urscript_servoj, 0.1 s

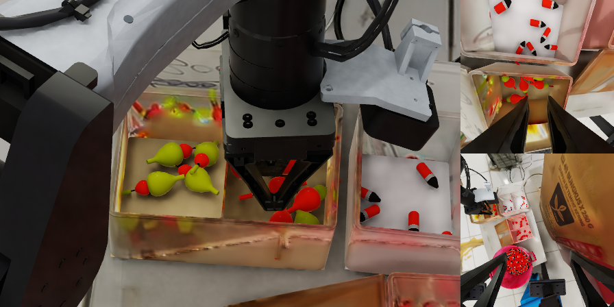R joints 15 78 98 -84 8 13, 279 -181 306, 45 -2 -89, -1 -100 1, 98. L joints -17 150 145 -90 8 54, 448 66 57, -12 -11 -99, -94 -32 15, 29. Camera 0 -3 703, 57 13 -81, 30 -95 6
servoj([0.2615, 1.3667, 1.7098, -1.4615, 0.1353, 0.2350]) # right
rq_move(0) # right
servoj([-0.3014, 2.6190, 2.5337, -1.5721, 0.1441, 0.9418]) # left
rq_move(180) # left

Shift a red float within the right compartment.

servoj([-0.2949, 2.6088, 2.5126, -1.5745, 0.1883, 1.0584]) # left
rq_move(177) # left
